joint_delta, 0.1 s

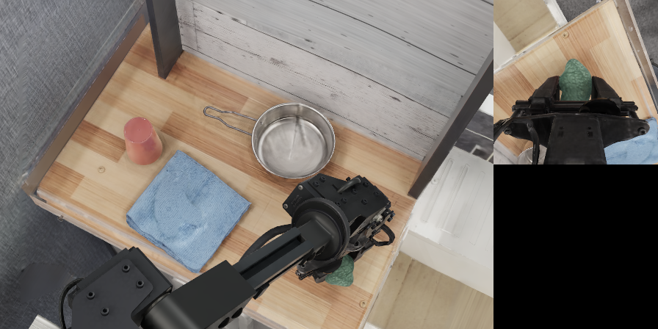R joints -17 15 27 1 52 -80, 275 -86 46, -4 2 -100, -88 48 4, 36. Camera 71 -97 766, 33 19 -93, 49 -87 0

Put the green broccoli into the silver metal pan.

R500458477489542501464
